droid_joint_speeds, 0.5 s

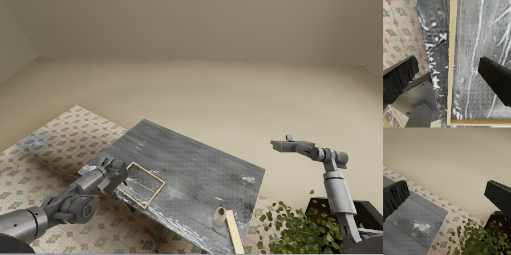R joints 108 -69 -70 -77 12 52 -10, 718 -513 323, 75 -1 -66, 0 -100 1, 96. L joints 50 87 -100 -19 13 60 -71, 564 439 42, 0 0 -100, 84 -55 0, 75. Torso joints 374. Base. Camera 61 0 1132, 69 0 -72, 0 -100 0

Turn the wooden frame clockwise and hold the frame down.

[0.00, 0.00, 0.00, 0.00, 0.00, 0.00, 0.00, 0.00, -0.04, 0.00, 0.01, 0.09, 0.02, -0.05, -0.03, 0.48, 0.000, 0.000, 0.000, 0.000]
